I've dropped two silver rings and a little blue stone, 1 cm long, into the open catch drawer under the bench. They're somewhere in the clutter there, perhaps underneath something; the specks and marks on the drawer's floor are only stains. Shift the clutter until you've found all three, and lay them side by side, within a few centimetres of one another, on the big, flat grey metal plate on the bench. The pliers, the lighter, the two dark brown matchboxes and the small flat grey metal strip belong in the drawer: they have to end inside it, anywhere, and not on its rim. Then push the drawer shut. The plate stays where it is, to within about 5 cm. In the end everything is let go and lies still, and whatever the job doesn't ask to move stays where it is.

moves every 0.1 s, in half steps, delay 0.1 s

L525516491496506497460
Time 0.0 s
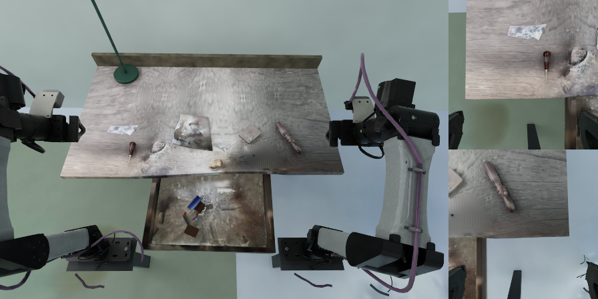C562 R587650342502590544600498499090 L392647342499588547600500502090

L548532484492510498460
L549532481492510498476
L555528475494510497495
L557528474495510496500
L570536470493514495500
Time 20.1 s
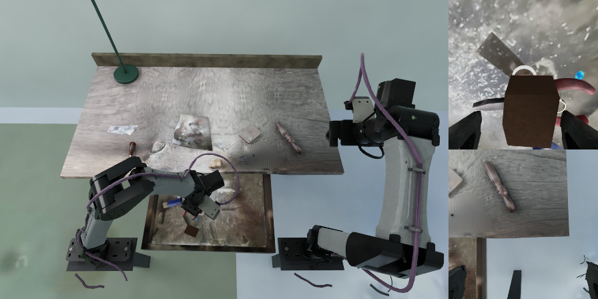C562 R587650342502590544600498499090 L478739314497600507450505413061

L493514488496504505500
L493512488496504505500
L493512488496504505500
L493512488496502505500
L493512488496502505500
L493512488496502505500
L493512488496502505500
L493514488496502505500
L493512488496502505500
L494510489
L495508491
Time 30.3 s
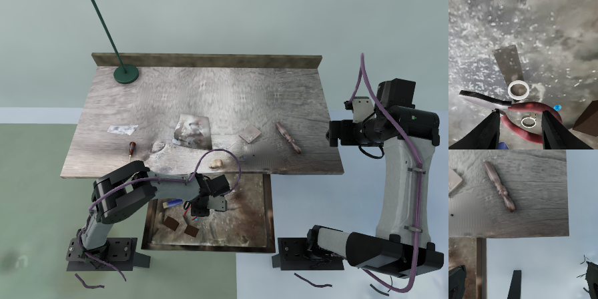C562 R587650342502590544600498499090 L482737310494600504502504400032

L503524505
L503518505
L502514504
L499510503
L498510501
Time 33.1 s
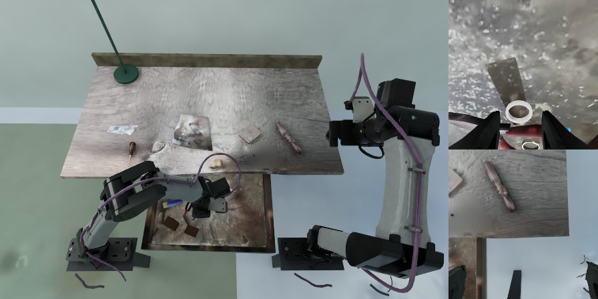C562 R587650342502590544600498499090 L482744310494600505503505400032

L503514505
L497512504501500502500
L494514501
L491518500500500504500
L493518499
L493516499
L493518499
L493518499
L491518500
L491518500
L491516500
L493518499
L493516499500500504495
L494514501499500503495
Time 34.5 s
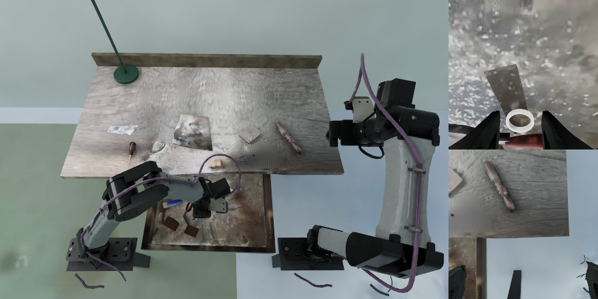C562 R587650342502590544600498499090 L483746310494600505503505400031

L495514503502500504492
L493514504502500504492
L493514504502500504492
L492514502502500504492
L492514502502500504492
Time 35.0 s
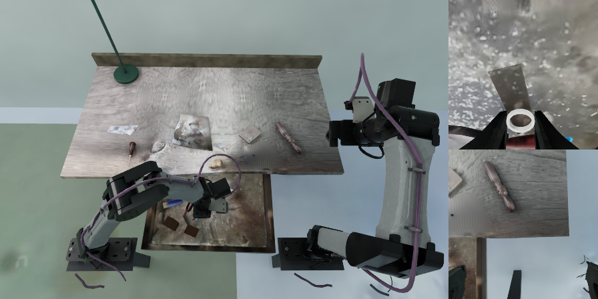C562 R587650342502590544600498499090 L483746310494600504503505400020

L492514502502500504495
L492514502502500504495
L492514502502500504506
L492514502
L492514502
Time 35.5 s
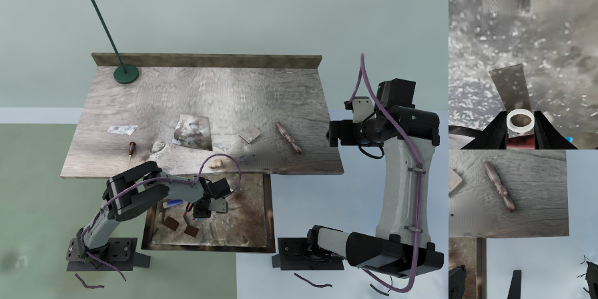C562 R587650342502590544600498499090 L483746310494600504503505400020

L498502505504500500500
L507490510505500497500
L507468510505500497500
L507444510505500497500
L501438506503500501500
L499436503501500502500
L503448505
L502462504
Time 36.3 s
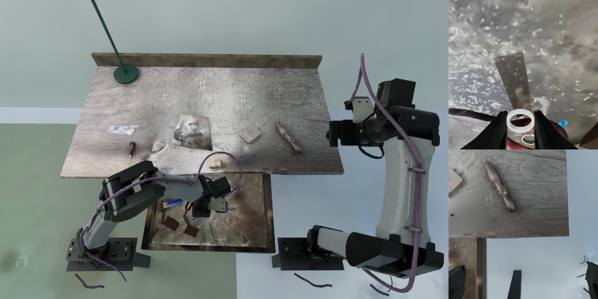C562 R587650342502590544600498499090 L482742310492600504503504400020

L505468504
L508470507
L511470508504500495500
L512470510504500495500
L512470510504500495500
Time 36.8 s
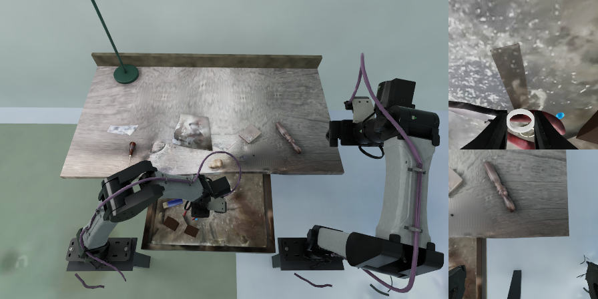C562 R587650342502590544600498499090 L481741309490599503503503400020

L512470510504500495500
L512470510506500494500
L514470509506500494500
L514472509504500495500
L511476508504500495500
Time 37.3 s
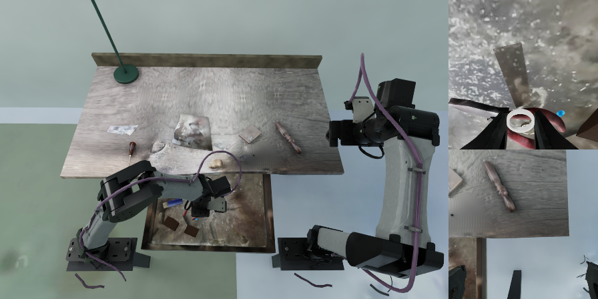C562 R587650342502590544600498499090 L481740310490599504503504400020

L508478507
L507480505
L508480507
L506480506
L508480507
L507480505
L507480505
L508480507
L507480505
L507480505
L507480505
L506480508
L506480508
L507482505
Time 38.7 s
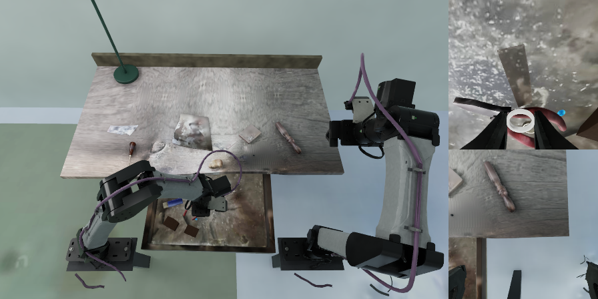C562 R587650342502590544600498499090 L482739310491600504503505400020

L504488503
L504490503
L504488503
L510476506503500494500
L516464509504500491500
L514434509504500491500
L509408504503500494500
L502382508503492494500
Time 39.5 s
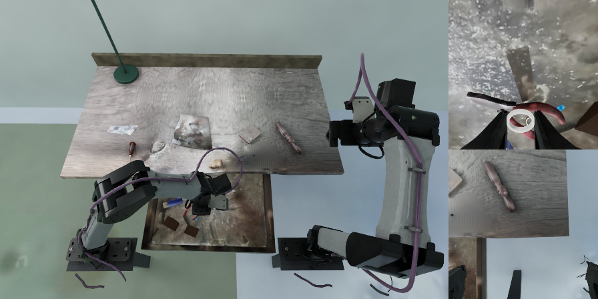C562 R587650342502590544600498499090 L483736311493600506503506400020

L497368511502486495500
L481374533501472497500
L470388554499462498500
L461424571498456501500
L458452574496456502500
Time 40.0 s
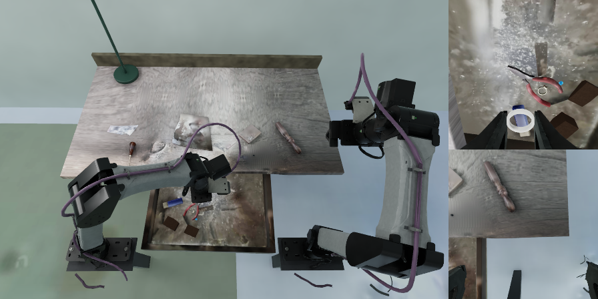C562 R587650342502590544600498499090 L484711318499600508517508402020

L465472562496464502500
L474486566497466499500
L477500571499466498500
L480508572499468498500
L480514577498466496500
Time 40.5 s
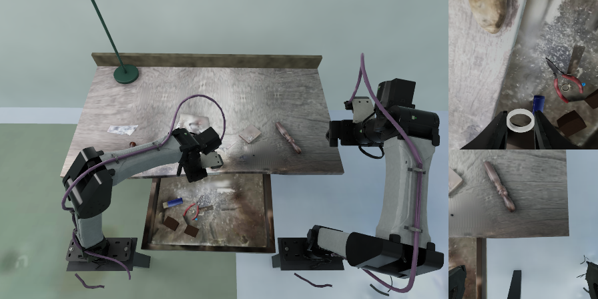C562 R587650342502590544600498499090 L478704334499600509542509409020

L482514577498466496500
L484512581500466496500
L483512584500466496500
L481514583500468496500
L480514586500468496500
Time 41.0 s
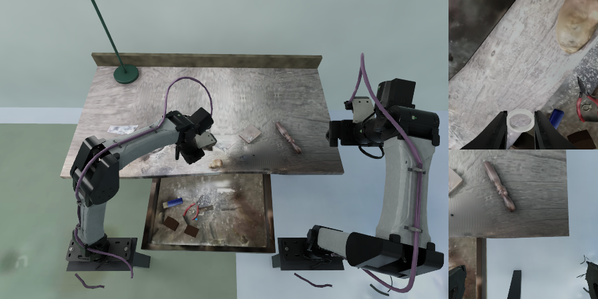C562 R587650342502590544600498499090 L474704351500599511561509421020

L486516559498476496500
L486516559498476496500
L486516562498476496500
L484514581500472496500
L484516563498478496500
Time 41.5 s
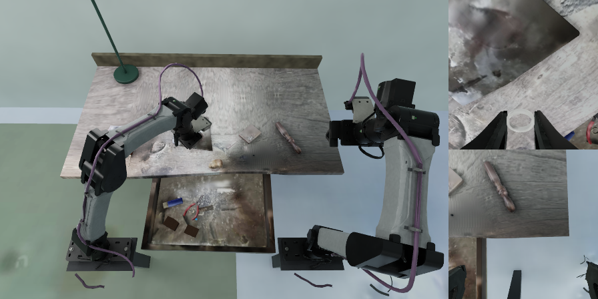C562 R587650342502590544600498499090 L471704366501599514574508433020

L481524562498478496500
L483530561496478497500
L484532572498476496500
L485530553496480497500
L485544531496484497500
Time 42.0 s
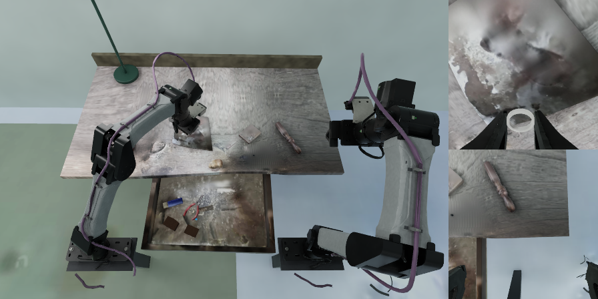C562 R587650342502590544600498499090 L468706381502599516584507446020

L492550515496488497500
L498558517498490496500
L499560519498492496500
L498554517497494499500
L497550511
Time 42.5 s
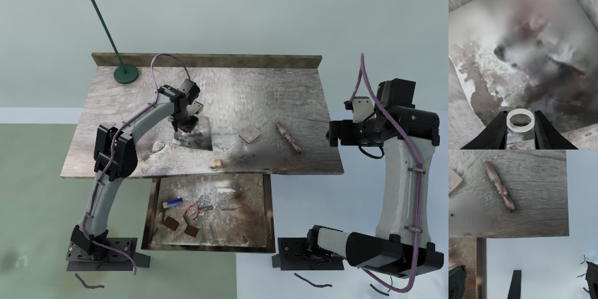C562 R587650342502590544600498499090 L466710384502599516587506452020

L499546507
L501544506
L500548504
L499552503497498499500
L499550503
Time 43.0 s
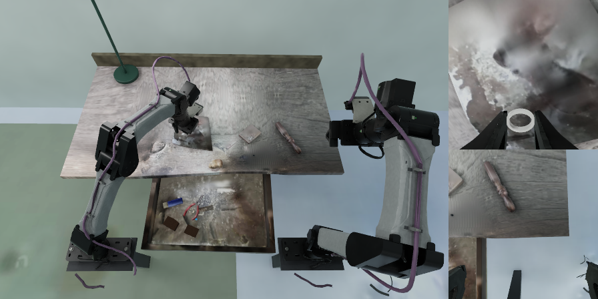C562 R587650342502590544600498499090 L466713385502599516588506453020

L499546503
L500536504
L500532504
L499532503
L498532501
